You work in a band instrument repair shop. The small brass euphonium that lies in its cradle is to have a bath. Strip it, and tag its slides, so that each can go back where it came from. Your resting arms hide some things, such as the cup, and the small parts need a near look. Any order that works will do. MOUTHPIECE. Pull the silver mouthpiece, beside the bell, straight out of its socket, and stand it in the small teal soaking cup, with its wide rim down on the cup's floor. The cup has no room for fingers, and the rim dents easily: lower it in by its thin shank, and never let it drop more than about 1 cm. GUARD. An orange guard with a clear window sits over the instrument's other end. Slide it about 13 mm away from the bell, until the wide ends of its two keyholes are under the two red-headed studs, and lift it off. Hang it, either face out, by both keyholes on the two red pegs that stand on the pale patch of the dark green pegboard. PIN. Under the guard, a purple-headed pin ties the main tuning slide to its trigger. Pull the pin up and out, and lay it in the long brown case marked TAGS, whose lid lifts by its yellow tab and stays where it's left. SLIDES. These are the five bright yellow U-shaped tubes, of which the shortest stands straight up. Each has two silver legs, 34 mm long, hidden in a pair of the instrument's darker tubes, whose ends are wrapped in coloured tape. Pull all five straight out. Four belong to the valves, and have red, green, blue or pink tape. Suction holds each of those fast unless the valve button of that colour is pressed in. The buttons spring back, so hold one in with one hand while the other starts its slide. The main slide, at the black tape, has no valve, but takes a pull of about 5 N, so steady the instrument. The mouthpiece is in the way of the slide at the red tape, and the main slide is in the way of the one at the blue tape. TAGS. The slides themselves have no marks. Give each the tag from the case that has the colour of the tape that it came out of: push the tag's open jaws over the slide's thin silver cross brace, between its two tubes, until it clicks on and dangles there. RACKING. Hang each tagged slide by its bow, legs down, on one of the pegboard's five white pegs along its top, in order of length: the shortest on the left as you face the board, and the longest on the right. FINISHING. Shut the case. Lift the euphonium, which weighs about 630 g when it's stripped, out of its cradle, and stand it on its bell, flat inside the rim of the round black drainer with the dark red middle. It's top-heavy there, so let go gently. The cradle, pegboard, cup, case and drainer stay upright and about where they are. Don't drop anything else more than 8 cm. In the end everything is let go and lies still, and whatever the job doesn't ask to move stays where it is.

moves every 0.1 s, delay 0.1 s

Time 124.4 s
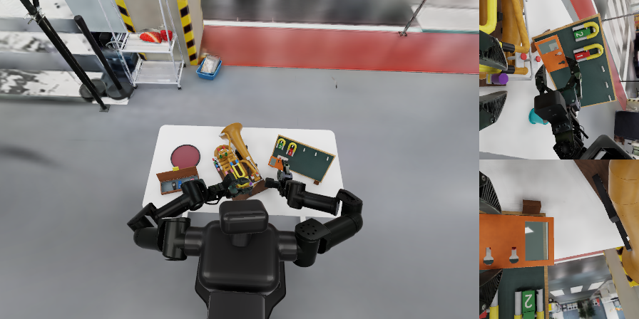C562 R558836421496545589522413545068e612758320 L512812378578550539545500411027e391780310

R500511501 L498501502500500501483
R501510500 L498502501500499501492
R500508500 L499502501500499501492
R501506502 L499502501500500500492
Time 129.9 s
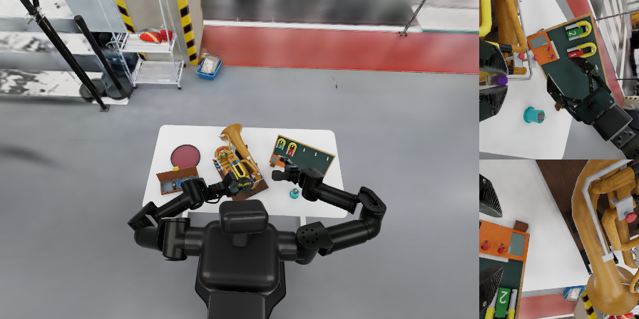C562 R551819410470574560505438578062e623739312 L514809379579548539544501410015e391779311

R494474500494493501493e501495499 L494512500498499502490
R490474490487489500494 L494512500498499502490
R494476500494494501495 L497507499
R490481499493494501493
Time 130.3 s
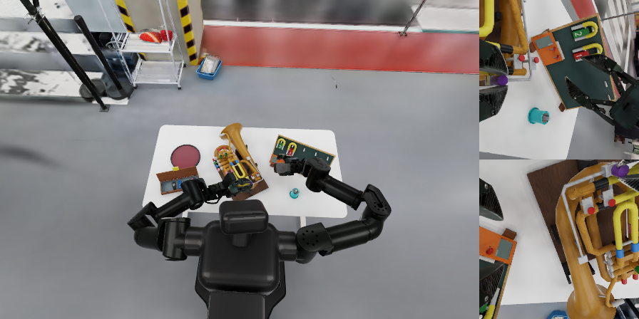C562 R548809407462581545496450586055e623735313 L512812379578550539545500411015e391779311

R484485488487489501495
R479483492487488501493
R480491491486489501495
R476496488486488501494
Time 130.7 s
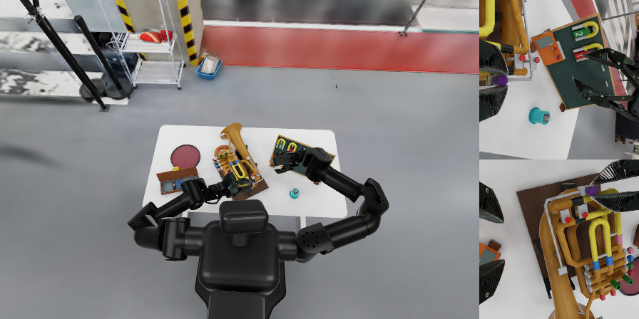C562 R541804402456587523483467593048e620733319 L512812379577550539545500411015e391779311

R477498488486488501495
R477498489487488501494
R482499492490491501495
R485499493492493501500e486507516
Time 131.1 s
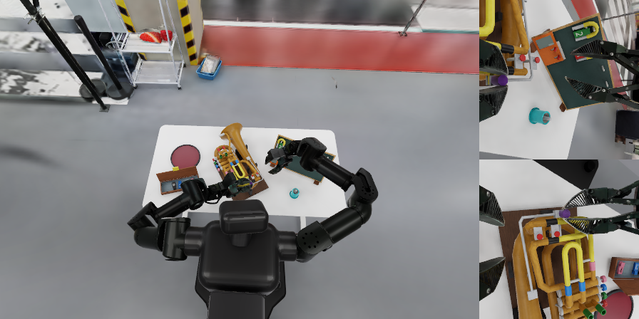C562 R532804397452588497468485593042e614733329 L512812379577550539545500411015e391779311

R492500496495496500500
R492501497496496500500
R492500495495496500500
R491500495495496501500
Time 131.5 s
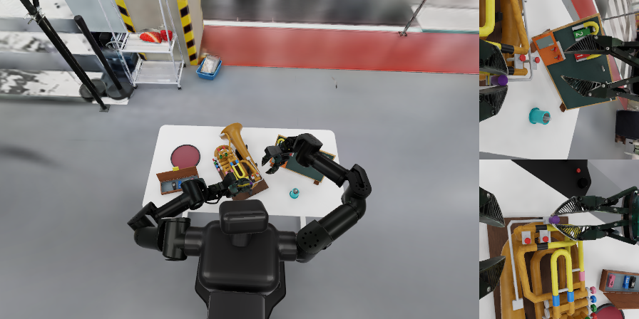C562 R528803395453587487461493592040e610735334 L512812379577550539545500411015e391779311

R493501496496496501500
R494501496496497500500
R493501495496497500500
R493501496496497500500
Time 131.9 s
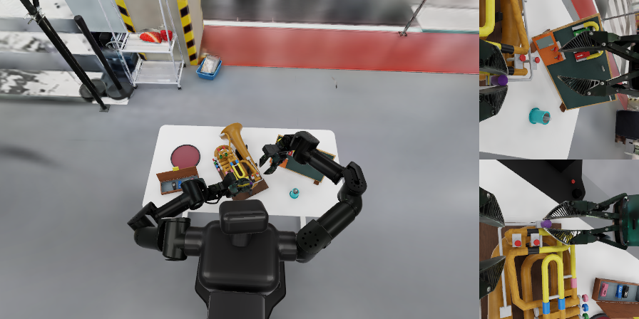C562 R525803393453586479457498590040e607735337 L512812379577550539545500411015e391779311

R497501497498498500500
hold
hold
hold
